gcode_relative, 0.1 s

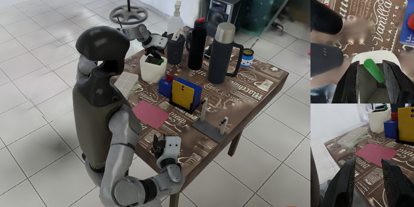R 108 -148 149, 44 90 -5, 86 -43 -27, 27. L 401 203 158, 54 -23 -81, -81 -43 -41, 26. Camera -240 -574 864, 43 56 -71, 79 -61 0

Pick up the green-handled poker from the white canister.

T1 G91 G1 X0.0 Y0.0 Z0.0 A0.0 B0.0 C0.0 S28.5
T2 G91 G1 X-1.0 Y2.4 Z-1.2 A-1.6 B0.6 C0.8 S26.8
